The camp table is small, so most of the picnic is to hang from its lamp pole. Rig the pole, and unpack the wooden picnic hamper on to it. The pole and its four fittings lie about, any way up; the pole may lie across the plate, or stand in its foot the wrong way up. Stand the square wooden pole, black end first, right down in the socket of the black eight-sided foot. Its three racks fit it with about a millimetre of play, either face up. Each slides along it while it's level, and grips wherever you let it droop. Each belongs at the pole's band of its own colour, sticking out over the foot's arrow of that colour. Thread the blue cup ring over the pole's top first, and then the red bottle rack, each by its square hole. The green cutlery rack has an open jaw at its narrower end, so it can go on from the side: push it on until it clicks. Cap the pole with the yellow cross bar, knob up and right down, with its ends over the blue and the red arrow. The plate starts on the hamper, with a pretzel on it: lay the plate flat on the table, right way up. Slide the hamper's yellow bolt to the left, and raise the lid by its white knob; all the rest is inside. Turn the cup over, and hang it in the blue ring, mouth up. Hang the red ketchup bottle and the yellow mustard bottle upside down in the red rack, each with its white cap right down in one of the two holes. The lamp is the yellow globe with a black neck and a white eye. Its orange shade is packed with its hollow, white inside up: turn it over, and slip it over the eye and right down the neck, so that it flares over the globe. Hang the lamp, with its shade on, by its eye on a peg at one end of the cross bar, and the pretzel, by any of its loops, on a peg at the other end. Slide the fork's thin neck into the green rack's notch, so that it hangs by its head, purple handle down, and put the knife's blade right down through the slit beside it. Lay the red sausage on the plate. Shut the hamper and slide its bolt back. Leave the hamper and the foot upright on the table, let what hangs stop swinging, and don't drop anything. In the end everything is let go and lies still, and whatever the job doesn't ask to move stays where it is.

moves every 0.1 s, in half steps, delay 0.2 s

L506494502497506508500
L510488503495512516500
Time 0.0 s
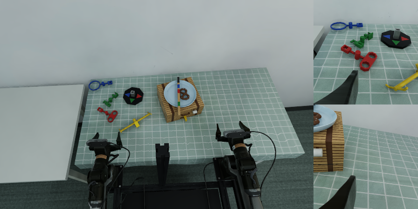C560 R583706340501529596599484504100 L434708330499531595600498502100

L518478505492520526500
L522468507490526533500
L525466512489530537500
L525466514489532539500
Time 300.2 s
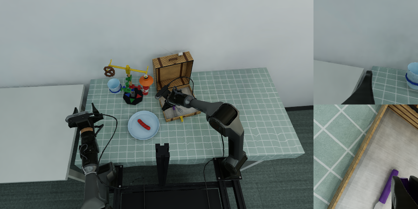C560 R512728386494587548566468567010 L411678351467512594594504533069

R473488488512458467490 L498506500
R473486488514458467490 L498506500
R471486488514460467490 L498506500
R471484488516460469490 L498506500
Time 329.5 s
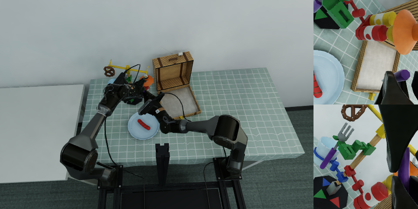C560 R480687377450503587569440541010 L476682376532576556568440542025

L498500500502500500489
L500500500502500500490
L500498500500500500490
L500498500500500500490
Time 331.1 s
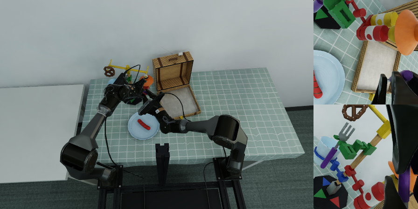C560 R480687377450503587568440541025 L476683376532576556568440542010

hold
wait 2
R513502479 L494494502506506506490
R527502458 L490488503509510515490
R542498449496500504500 L481480507516518525490
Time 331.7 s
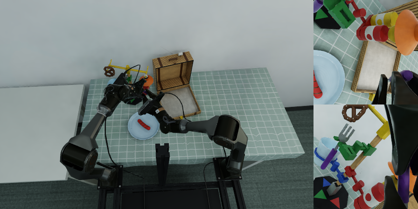C560 R480687376450503586568440542025 L476683376532576556568440542010

R551494451493500508500 L475474508520524531490
R562492468487496515500 L471472508522528538490
R567494483483492521500 L472468506521530540490
R575494487478488525500 L468466506521528540490
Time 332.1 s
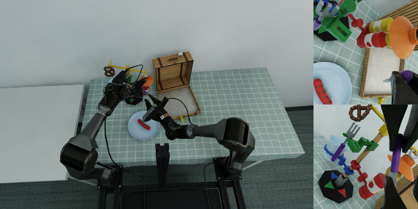C560 R487686367446505584568443546025 L473680377528575559580448528010

R579496485474484526500 L466466506519526539490
R559498488479488519500 L474474504514518529490
R557496482479488517500 L476476504514516527490
R564496476479488517500 L476476504514516527490
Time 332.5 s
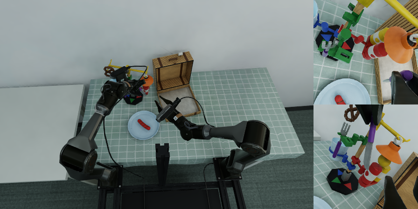C560 R499684364440507579571460558025 L469676379522574563592463511011

R566496476479490517500 L476476504512516527490
R566496470477492516500 L474472504512516529490
R569496465475492516500 L472470504512516529490
R567498464475494516500 L472472504512516529490
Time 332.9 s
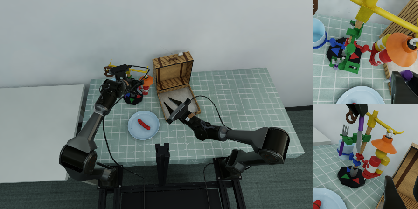C560 R509683360434510575571474566025 L466673380518573566597476500011

R567496458477496518500 L472474502512514527490
R565494456477498518500 L474474502512514527490
R563494456477500518500 L476474502510512525490
R542498473483500511500 L482480501507508519490
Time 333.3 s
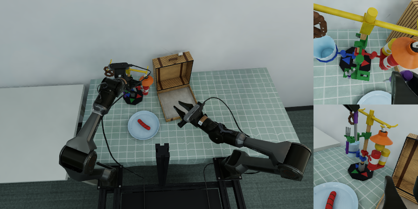C560 R520681352431512571571491570025 L463669381513572568599491490011

R536502478487502509500 L484484499505506514490
R533500482489504507500 L486486499505506510490
R535500482489504507500 L488488499505506510490
R531500486489504507500 L488486499505504508490
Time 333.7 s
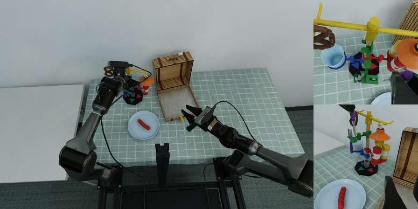C560 R527679347430513570571502570025 L461667381510571570599500486011

R525502490492504505500 L490488499504502506490
R514504497494502502500 L490494501
R506504500 L490502501
R504502502 L488508501502502502490
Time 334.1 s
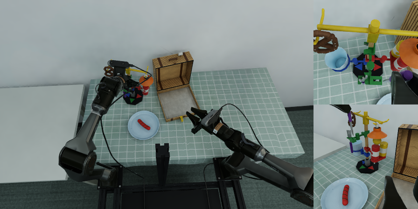C560 R531679345431513571572508569025 L460667382509570570599503484011

R502500504 L490514503
R502500504 L492516503504502502490
R502500504 L494512502
R502500504 L496506500
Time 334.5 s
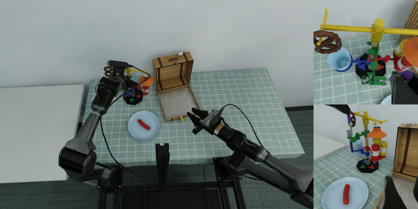C560 R532679344431514571572508569025 L459668382509570570598505483010

hold
hold
hold
hold
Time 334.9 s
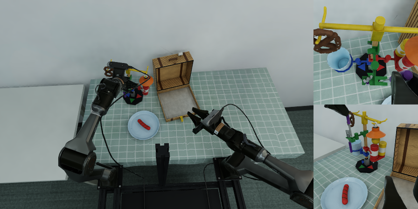C560 R532679345431514571572508569025 L458669382509570571598505483011

hold
hold
hold
hold
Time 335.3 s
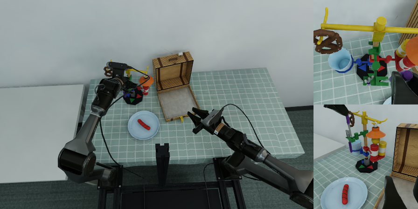C560 R532679345431514571572508569025 L458669382509569572598505483011

L502506500
L502512502
L502514502500498498490
L502510502
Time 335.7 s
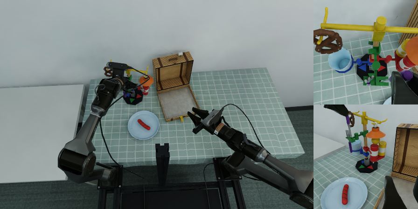C560 R532679345431513571572508569025 L458670382509569572598505483011

L502504502
hold
hold
hold
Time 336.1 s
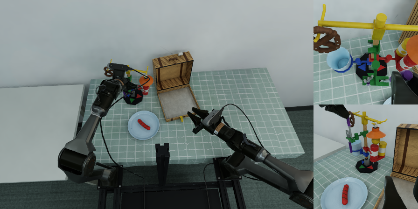C560 R532679345431513571572508569025 L458671382509569572598505483011

L498500502
L498498502
hold
hold
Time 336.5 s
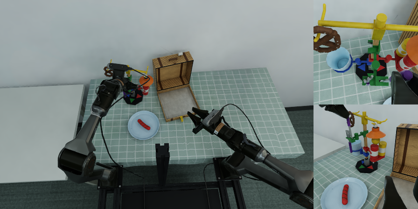C560 R532679345431513571572508569025 L458671383509569572599504484011

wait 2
L498502502
L498506502
L498510502
L500512502
L500514502
L500514502
L500512502
L500510500
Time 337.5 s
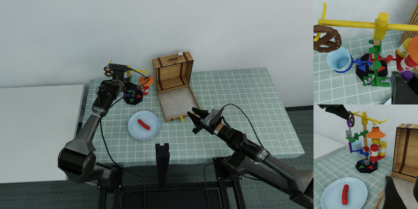C560 R532679345431513571572508569025 L458672383509569572599504483011

L500508500
L500508500
L500506500
L500506500
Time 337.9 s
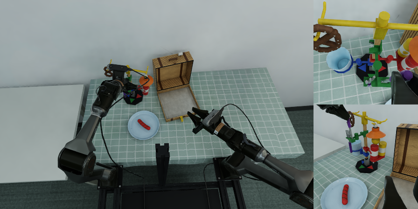C560 R532679345431513571572508569025 L458673383509569572599504483011

L500506500
L500504500
hold
hold
hold
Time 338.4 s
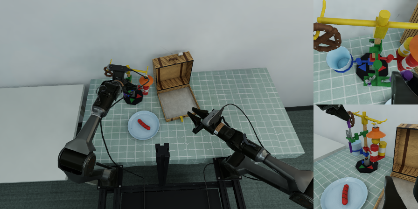C560 R532679345431513571572508569025 L458673383509569572599504483011

L500516502
L500532504
L498542506
L498540506
L500532506
L500520504
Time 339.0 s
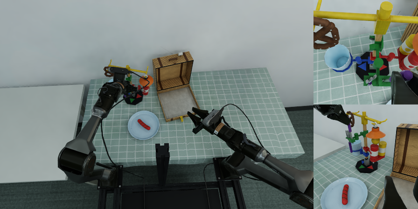C560 R532679345431513571572508569025 L457679383509569572598505483011

L500516504
L498516504
L498520504
L498520504
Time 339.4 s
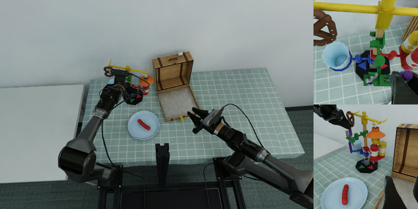C560 R532679345431513571572508569025 L457682383509569572598505483011

L500520504
L500516504
L500510504
L500504502
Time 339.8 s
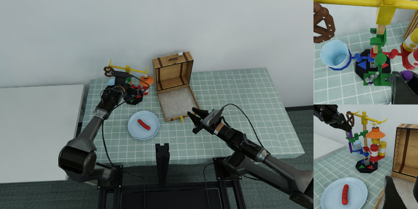C560 R532679345431513571572508569025 L457685384509569572598504483011

hold
hold
L498502502498498502515
L498502502498500502515
L500502500500500502511
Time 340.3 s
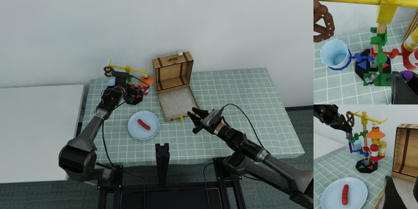C560 R532679345431513571572508569025 L457685384509569572599504484013

hold
hold
hold
hold
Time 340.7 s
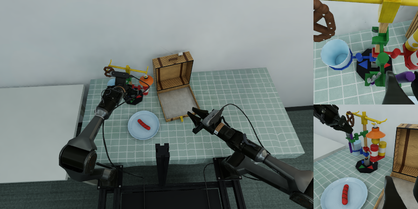C560 R532679345431513571572508569025 L457686384508569572599505484024

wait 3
R496494526494506496500 L499482482
R494486552491512491500 L498464464
R493484574485516487500 L499460454502502498500
R494490582481518483500 L499462456506504496500
R494494584477518480500 L499468460510506495500
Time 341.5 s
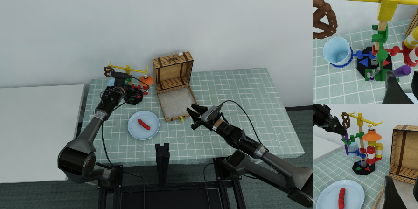C560 R531676352435517574576508565025 L456682380508569572599506484024

R496496584477516480506 L501486462512508495500
R496498584477516480506 L504496466515510493500
R496498584477514478500 L506498472519510491500
R498504554483508485500 L507496482517508493500
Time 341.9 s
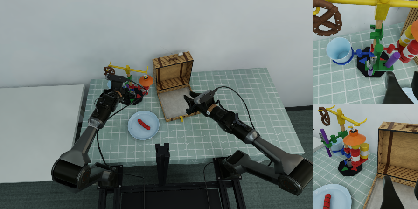C560 R529673367445531578583507556031 L456679374511565575598505481024

R498504552485508485500 L503494480520506493500
R498504562485508485500 L500494474525508492500
R499502578483512483500 L500496468529508492500
R502506554487508485500 L499494478522506494500
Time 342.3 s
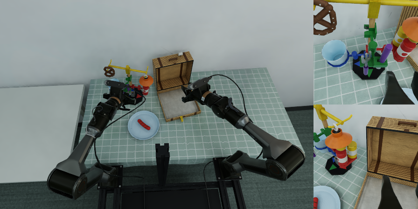C560 R528673378452542577586504551031 L456679370517557580597503477024

R502506552487508487507 L497494478523504492500
R504506562487510487507 L494494472527504492500
R503504576487512487500 L492496463531504492500
R504506552489510491500 L496494476524504494500
